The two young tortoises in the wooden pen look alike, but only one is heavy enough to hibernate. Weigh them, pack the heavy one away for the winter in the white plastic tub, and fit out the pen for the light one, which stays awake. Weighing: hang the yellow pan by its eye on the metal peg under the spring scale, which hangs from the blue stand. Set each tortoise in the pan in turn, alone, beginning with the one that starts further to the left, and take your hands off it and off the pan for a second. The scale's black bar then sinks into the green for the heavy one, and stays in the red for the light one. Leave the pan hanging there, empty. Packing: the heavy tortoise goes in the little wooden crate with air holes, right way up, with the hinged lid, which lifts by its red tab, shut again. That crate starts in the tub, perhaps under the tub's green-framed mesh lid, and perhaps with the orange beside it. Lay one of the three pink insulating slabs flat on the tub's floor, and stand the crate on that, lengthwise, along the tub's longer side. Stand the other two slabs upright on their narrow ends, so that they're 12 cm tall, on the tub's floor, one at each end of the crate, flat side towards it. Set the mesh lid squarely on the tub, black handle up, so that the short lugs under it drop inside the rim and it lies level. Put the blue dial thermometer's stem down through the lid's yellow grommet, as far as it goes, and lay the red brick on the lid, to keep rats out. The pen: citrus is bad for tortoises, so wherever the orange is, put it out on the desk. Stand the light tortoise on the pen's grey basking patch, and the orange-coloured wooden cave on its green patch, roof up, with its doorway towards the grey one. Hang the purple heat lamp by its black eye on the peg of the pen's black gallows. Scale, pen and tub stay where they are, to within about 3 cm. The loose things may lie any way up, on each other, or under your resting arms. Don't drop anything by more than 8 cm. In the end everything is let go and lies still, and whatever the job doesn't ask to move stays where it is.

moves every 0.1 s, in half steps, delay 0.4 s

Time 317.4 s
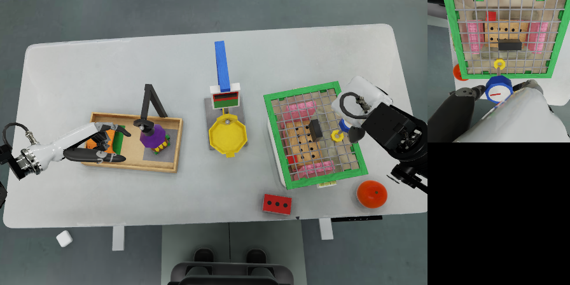C573 R569669308520598505482499598039e613602238 L448667293594533488495548588059e380622217

R504510502500500496490
R506512502
R504512502500502496490
R502510502e489490507
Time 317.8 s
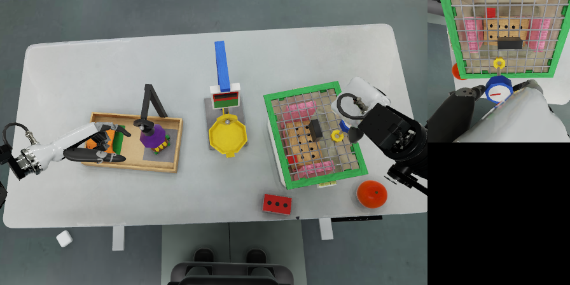C573 R570671309523597505482500598039e612601239 L448667293594533488495548588059e380622217

R500506500e492490503
R496492506
R498496504
hold
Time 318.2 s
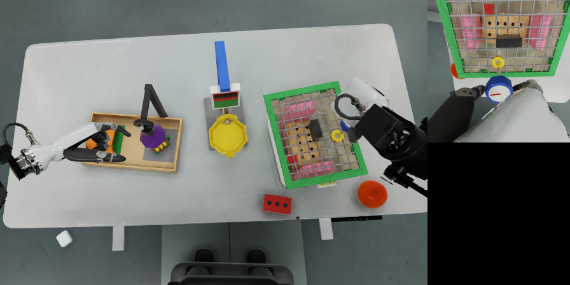C573 R571674308525597503484501599039e611601240 L448667293594533488495548588059e380622217

hold
R500512500
R500524500
R498534496
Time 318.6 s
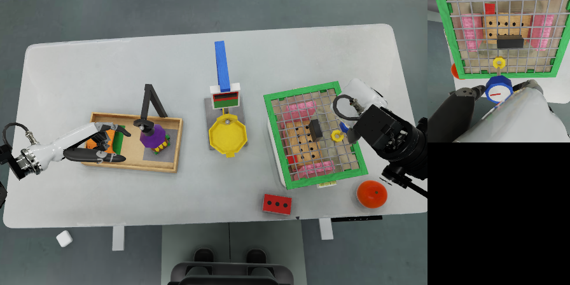C573 R570673309525597504483500599039e610601241 L448667293594533488495548588059e380622217

R498532498
R498524498
R500522498
R500522498
R500524498
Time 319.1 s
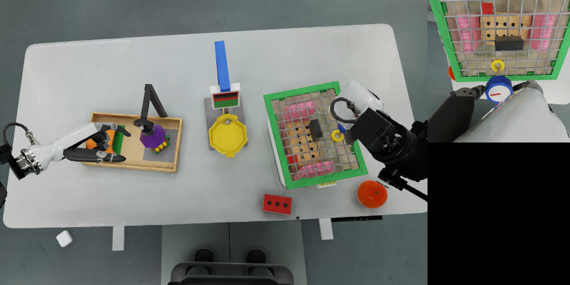C573 R570678309525597505483499599039e610602242 L448667293594533488495548588059e380622217

R500522498
R500520498
R502518498
R502516498
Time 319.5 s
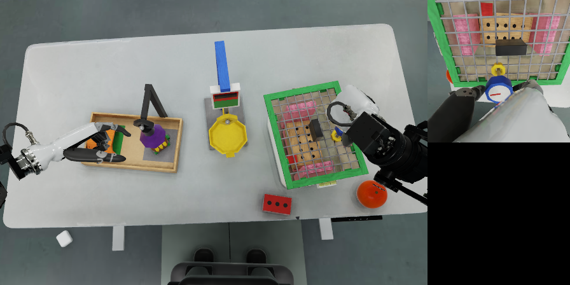C573 R570681309525597505483499599039e610603243 L448667293594533488495548588059e380622217

R500514498
R500512498
R500512498
R502512498
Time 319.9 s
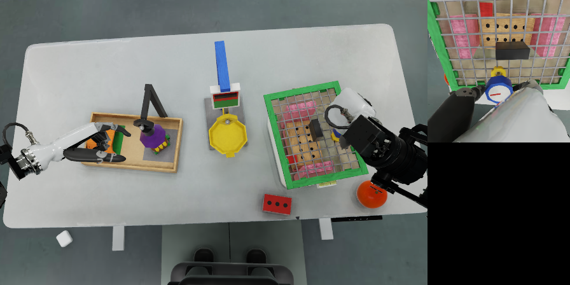C573 R570685309525597505483499599039e609604244 L448667293594533488495548588059e380622217

R500512498
R500512498
R500514498
R502514500
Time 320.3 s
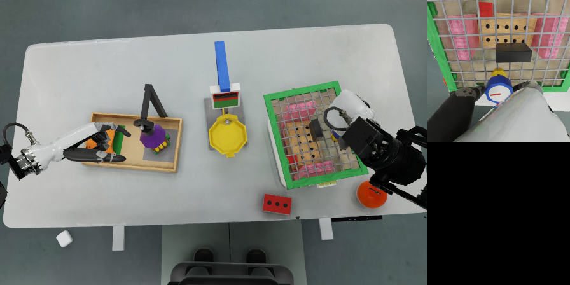C573 R570686309525597505483499599039e609605245 L448667293594533488495548588059e380622217

R502512500
R500512498
R500512498
R500512498
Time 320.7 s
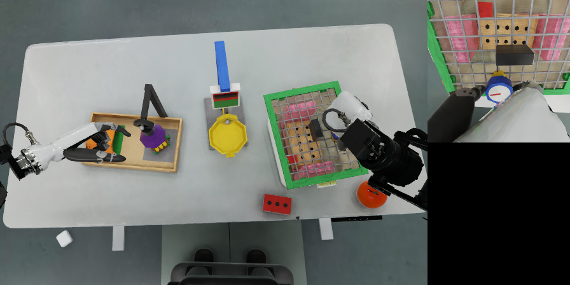C573 R570688309525597505483499599039e609606245 L448667293594533488495548588059e380622217

R502508498498500500527
R502504498498500500527
R500502498500500500518
hold
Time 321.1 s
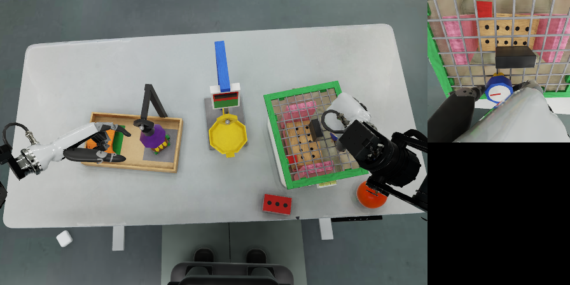C573 R570690309525597505483499599039e609607246 L448667293594533488495548588059e380622217

hold
hold
hold
hold
